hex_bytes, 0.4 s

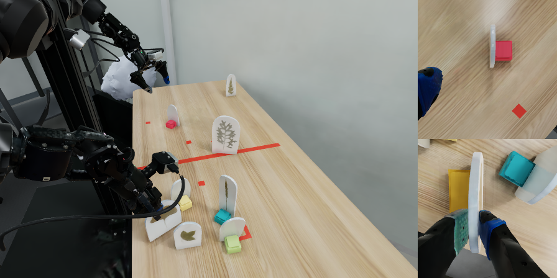R -116 430 314, 32 93 16, 62 -8 -78, 6. L -197 363 841, 54 77 -33, -52 0 -85, 93. Camera 526, 0 59 80, 100 0 0

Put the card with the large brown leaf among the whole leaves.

7B67FA8508027FD7FEFFF800800800800800800001
